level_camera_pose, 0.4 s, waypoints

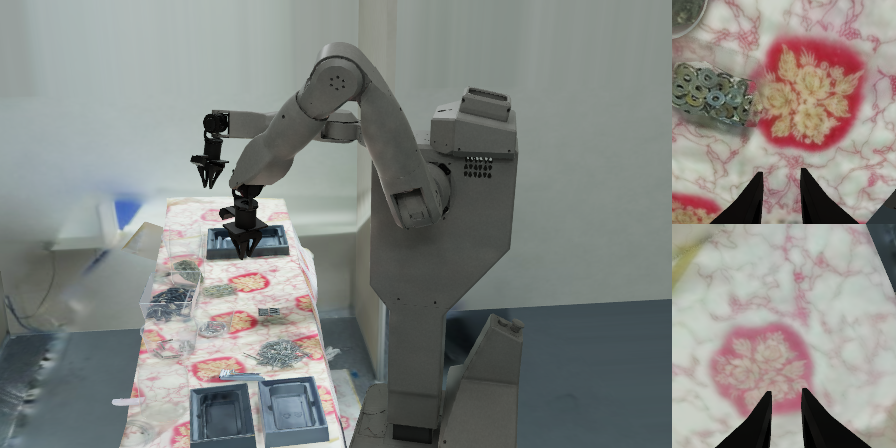R -433 739 2410, -15 97 -16, -93 -9 36, 18. L -247 766 1861, -7 99 12, 78 -2 63, 23. Base. Head 22 56. Camera 866, 0 34 94, 100 0 0
R392685853485597484407491536018 L438691715493599512578498563023 B500500500 E500500

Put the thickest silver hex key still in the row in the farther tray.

R392685853485598484407492536018 L444693676497599514556490582024
